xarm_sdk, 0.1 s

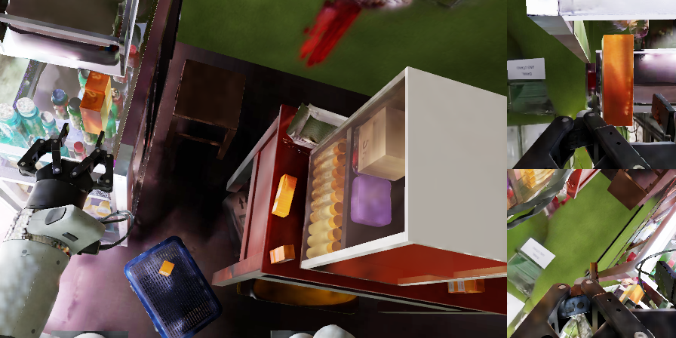R 69 182 1111, 80 -27 -54, -15 78 -61, 58. L 408 318 1059, 96 -13 -26, 13 99 0, 53. Camera 129 216 1751, 33 -26 -91, 1 -96 27
right.set_servo_cartesian([69.5, 182.1, 1111.0, -131.6, 35.5, -135.7])
right.set_gripper_position(560)
left.set_servo_cartesian([407.6, 318.1, 1059.1, -179.6, 74.7, 172.9])
left.set_gripper_position(518)

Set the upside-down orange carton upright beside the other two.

right.set_servo_cartesian([85.7, 188.9, 1082.7, -134.5, 33.7, -138.4])
right.set_gripper_position(550)
left.set_servo_cartesian([408.4, 315.9, 1057.9, -179.7, 74.6, 172.6])
left.set_gripper_position(515)
